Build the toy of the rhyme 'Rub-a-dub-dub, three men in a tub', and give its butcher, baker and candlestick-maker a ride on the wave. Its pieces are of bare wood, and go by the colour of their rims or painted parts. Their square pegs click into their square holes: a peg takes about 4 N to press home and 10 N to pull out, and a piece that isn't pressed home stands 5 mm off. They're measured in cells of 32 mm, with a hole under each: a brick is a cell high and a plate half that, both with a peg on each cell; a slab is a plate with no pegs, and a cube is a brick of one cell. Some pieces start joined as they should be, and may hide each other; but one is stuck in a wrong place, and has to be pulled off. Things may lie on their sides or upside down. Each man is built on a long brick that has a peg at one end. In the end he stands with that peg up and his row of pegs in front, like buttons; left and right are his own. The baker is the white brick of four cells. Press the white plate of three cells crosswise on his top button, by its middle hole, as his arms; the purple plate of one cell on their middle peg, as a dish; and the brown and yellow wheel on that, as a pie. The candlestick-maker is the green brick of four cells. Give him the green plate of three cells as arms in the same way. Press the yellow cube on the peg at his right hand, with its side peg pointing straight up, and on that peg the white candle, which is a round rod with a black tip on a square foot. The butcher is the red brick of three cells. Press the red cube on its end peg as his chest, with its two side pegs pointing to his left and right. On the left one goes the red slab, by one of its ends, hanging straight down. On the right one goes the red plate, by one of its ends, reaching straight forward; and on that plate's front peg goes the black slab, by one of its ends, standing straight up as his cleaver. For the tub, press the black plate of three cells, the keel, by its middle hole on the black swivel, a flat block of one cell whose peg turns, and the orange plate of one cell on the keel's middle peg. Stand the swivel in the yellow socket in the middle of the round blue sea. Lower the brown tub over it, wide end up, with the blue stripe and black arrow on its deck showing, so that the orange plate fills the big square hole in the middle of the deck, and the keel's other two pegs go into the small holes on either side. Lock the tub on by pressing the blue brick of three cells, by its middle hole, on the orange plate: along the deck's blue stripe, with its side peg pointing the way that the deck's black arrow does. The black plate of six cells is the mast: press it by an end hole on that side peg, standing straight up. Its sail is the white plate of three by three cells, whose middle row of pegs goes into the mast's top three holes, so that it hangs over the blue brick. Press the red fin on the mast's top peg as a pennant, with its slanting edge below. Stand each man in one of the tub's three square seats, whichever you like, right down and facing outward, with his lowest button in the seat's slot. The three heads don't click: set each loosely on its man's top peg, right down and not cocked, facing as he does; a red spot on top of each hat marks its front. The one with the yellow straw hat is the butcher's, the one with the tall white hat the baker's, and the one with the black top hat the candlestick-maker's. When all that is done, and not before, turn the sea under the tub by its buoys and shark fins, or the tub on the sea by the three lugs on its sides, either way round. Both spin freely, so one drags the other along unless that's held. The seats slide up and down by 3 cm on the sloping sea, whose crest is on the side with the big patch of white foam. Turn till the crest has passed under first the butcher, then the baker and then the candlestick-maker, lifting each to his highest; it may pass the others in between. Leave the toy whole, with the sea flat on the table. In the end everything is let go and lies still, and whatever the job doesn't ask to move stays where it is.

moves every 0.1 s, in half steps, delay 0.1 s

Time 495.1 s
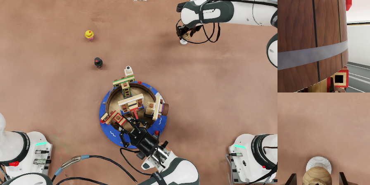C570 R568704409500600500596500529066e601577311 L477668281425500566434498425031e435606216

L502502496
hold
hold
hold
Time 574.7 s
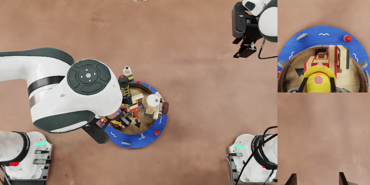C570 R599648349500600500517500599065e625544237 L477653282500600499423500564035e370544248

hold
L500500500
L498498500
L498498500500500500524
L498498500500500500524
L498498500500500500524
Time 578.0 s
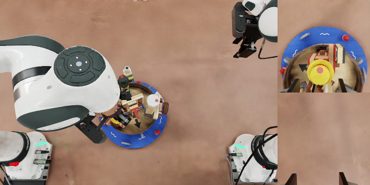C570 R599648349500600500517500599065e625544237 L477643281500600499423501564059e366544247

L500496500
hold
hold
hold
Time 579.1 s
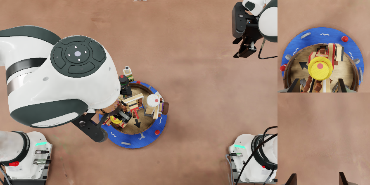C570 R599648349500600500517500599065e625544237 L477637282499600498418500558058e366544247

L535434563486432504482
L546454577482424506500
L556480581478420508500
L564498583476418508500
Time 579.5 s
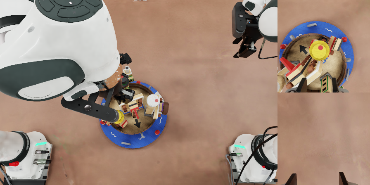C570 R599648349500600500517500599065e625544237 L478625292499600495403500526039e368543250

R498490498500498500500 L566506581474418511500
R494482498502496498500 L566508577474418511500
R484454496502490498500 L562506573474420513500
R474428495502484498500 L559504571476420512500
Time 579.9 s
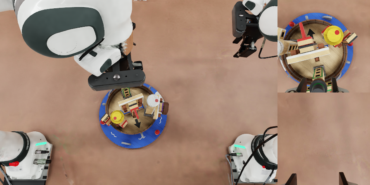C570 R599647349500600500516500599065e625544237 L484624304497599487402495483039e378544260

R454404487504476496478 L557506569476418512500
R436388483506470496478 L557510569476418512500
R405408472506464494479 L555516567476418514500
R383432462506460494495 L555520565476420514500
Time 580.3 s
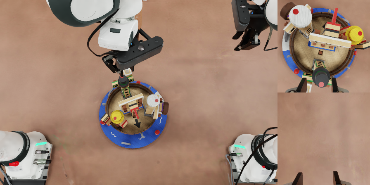C570 R592635348500600501504499600046e625545234 L488625315497598479419486444039e386547270

R361464451506452494500 L555528561476420514500
R351488443506446494500 L555534557476418514500
R349498431506442494500 L551542553474418517500
R348502427506438494500 L549548551474418517500
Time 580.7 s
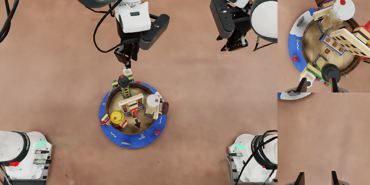C570 R571628340502600505479496598044e625545232 L492628325497596473451475416039e393551279

R352502423508436494500 L545554545476420518500
R354504421508434494500 L543558543476420518500
R358504417508432496500 L541562535476420520500
R362506413508430496500 L539564531476420520500
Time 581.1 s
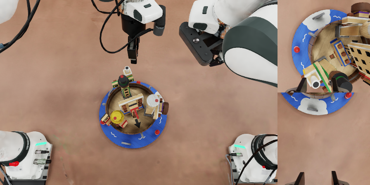C570 R550627326504600509449494586044e626546230 L494636333499594466493466406039e399556287

R370506407508430496500 L537568527478420522500
R374506401510430494500 L534572523478420522500
R382506392510430494500 L532576521478422522500
R388506388510428494500 L532578519480422522500
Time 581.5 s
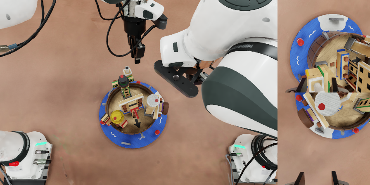C570 R531628309502599513422493562044e626546229 L495646337500591459536462415039e403561292

R396504384512428494500 L530584519480420524500
R402504382512430494500 L530586519482420524500
R414508388512436494500e495494528 L528590517483420526500
R422514394510442496500e491492532 L526594517483420526500e521542540
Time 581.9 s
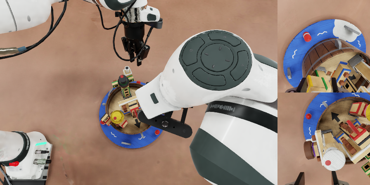C570 R517628288499599517405494530044e627546229 L495656339501589454572467439039e406565296

R434538409508448496500 L522600516483420528500e521544540
R442562421508450496500 L520604514481420528500
R453600437508450496500 L516610512481422528500
R461632447508448496500 L512614512481424528500
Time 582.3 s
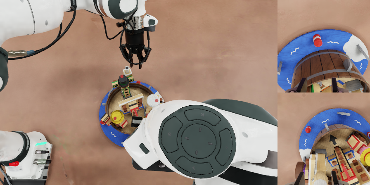C570 R509632272497598520400496504044e626545231 L495670341503587450595482473039e409571300

R473660457508450496500 L512612510482432524500
R481674460508450496500 L512608506484438520500
R485668468506456498500 L516596496488452514500
R485658470504460498500 L520586488490464508500
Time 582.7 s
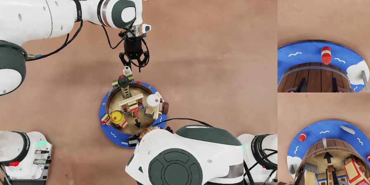C570 R505653265494597523402499480044e621545237 L494684342505584446600498506039e412577303

R484630482502472500500 L522566482494478500500
R482608490500484500500 L522550482496484496500
R482576496498494502500 L520532488498488494500
R482554498 L516520494498490494500
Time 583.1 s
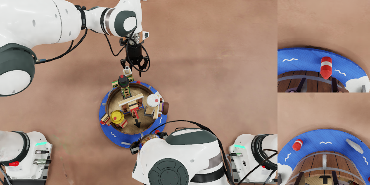C570 R505671263493597524406502465044e612545247 L495693340506583445599503514039e414580304

R484530496 L514514500498492492500
R484514494500500506500 L514512502496492492500
R484506492500500506500 L512512502496492492500
R484502492502500506500 L514512500496492492500
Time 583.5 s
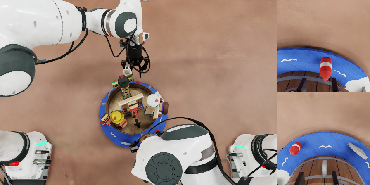C570 R505676263494597522407502465044e608546252 L495693340506583445599503515039e415580304

R486504492500500506500 L510514500498494492500
R488504492500500506500 L506512500498496494500
R490506494 L502508500
R494506496
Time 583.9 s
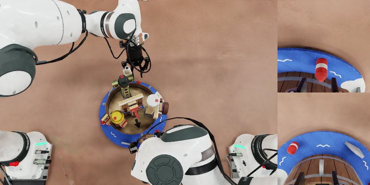C570 R503675263492597523407501464044e608546252 L497695339510583445598501519039e415580304

R498506498
R500506500
hold
hold
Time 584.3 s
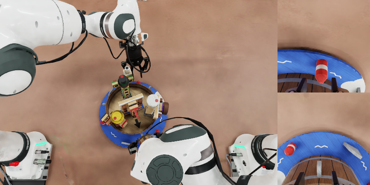C570 R503676262491597522407500464044e607546253 L497695340511582444598500519039e415580305

hold
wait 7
R500506502 L502504496
R500514504 L502510492
R498524506 L504522486
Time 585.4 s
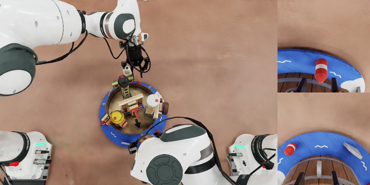C570 R503676263491597523407500464044e607546253 L497695339511582444598499518039e415580305

R498536506 L504532480
R498544506 L504540476
R496546508 L501542474
R498538506 L502534480
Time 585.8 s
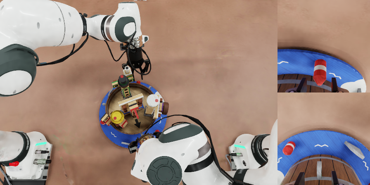C570 R502680264491597524407500464044e605547256 L498698337511582444598499519039e415581305

R496534504 L502530482
R496528502 L502526484
R494526502 L502526484
R494522502 L502524486
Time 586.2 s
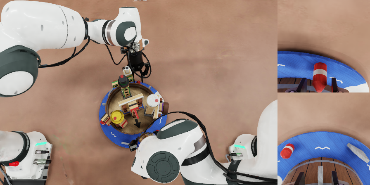C570 R503684265491597523407500464044e602548260 L498701335511582444598500519039e416581305

R492524500 L502524486
R492524500 L502524486
R492520498 L502522488
R492514496 L500518490
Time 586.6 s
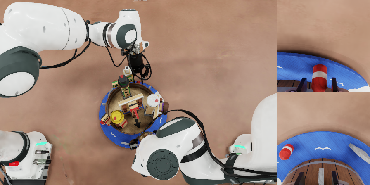C570 R503687266491597523407500464044e601549263 L498703334511582444598500519039e416582305

R492510496 L500514492
R492506496 L500510494
R492506496 L500510496
R492506496 L500510496
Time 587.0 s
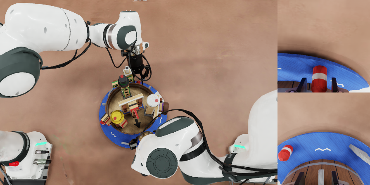C570 R503688266491597523407500464044e600550264 L498704333511582444598500519039e416582305

R494506496 L500508496
R496504496 L498508496
L498504500
L498502502
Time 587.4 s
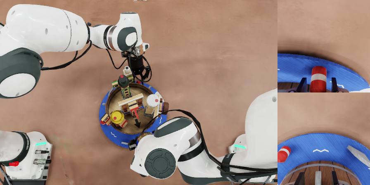C570 R502688265491597522407499464044e599550264 L498705332511582444598499519039e417582304

L498500504
hold
hold
hold
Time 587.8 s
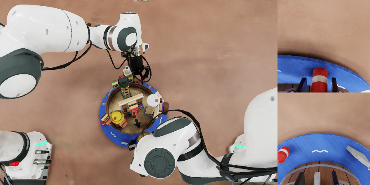C570 R501688265491597522407499464044e599550264 L498705333511582444598500519039e417582304

hold
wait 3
R502498502502500500460
R502498502502500500460
R500498500502502500460
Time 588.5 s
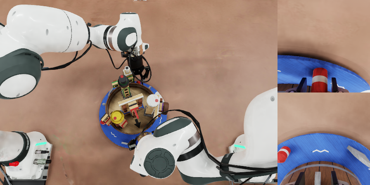C570 R502688265491597522407500464035e599550264 L498705333511582444598500519039e417582304

R500498500502502500473
R500498500500500500488
R500498500500500500491
R500498500500500500491
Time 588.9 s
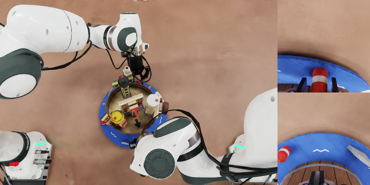C570 R502688265491597523406500465009e599550264 L498705333511582444598500519039e417582304

R500498500500500500491
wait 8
R498498498 L492496498500496500500
R498498498500502500491 L482492498500492500500
R496498498 L460490499500482500500
R494498498500506500491 L436486501500474502500
R494500496500506500491 L416486498502466502500
R494500496500506500491 L404482490502464502500
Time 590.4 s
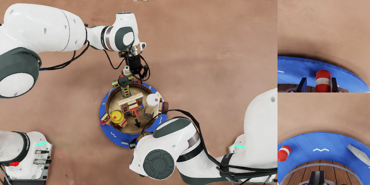C570 R501688266492597523406500466009e599550264 L496706334515582444597499526039e415580304

R494502496498506500491 L396482480502462502500
R492504494498506500491 L391482470502462504500
R490504494498508502491 L391482460502462504500
R488504494498508502491 L393482450502462504500
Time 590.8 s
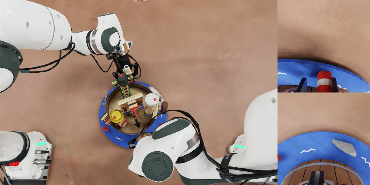C570 R501688266493597524405501467009e598550264 L486705335526582448590499543039e409572301

R488506494496506502491 L395482440500464504500
R486506494496506502491 L399484432500464502500
R484506492496506500491 L402484424500466502500
R484506492496508500491 L406486418500466502500
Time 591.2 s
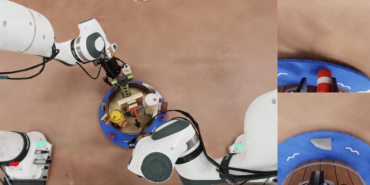C570 R501687265493597525405501470009e598550264 L475705331535582455579499561040e402563297

R482508492496508500491 L410486412500468504500
R482508492496508502491 L414488408502468504500
R482508492496508502491 L422488406502470502500
R482508492496506502491 L426490404502470502500
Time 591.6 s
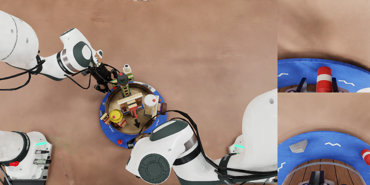C570 R500687265494597525404501472009e598551264 L466705324543582462566500575040e396557290

R484508494496506502491 L432492403502472504500
R484510494496506500491 L438492407502474504500
R482510494496506500491 L444492411502476504500
R482510494496508500491 L450494413502478504500
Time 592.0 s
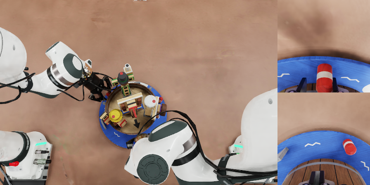C570 R500687265494597525403501474010e597551264 L460705314550581470552500585040e392552284

R482510494496508502491 L454494417502482506500
R482510494496506502491 L460494423502484506500
R484510496496506502491 L465494435502490506500
R484510496496504500491 L467494443504492504500
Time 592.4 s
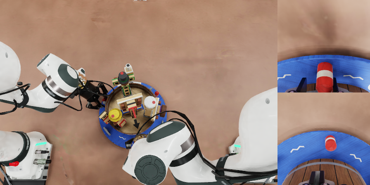C570 R499687265495597525403501477009e596551265 L458705306553581475541501591040e390550279

R484510496 L469496449504494504500
R484510496496504500491 L469496453504494504500
R484510496 L471496455502496504500
R486508498496504502491 L469498457502496504500
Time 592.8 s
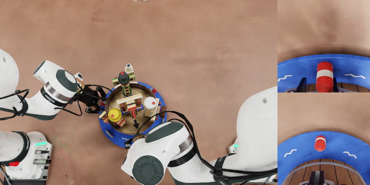C570 R498687264495597525402501479009e595552265 L457705303554581478536501593040e390549277

R488506498 L469498461502498504500
R490504500500502502491 L469498467504500506500
R494502502500502500491 L469496473504502506500
R496502502 L470494479506502506500
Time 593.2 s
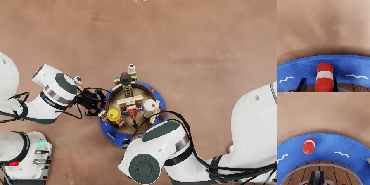C570 R496688263495597523402500481009e594553267 L457706300555581479534502594040e390549276

R498502504502504500491 L472494481506502504500
R500500504 L472494481506502504500
R502500504 L472494481504502504500
R504500506 L474492483504502504500
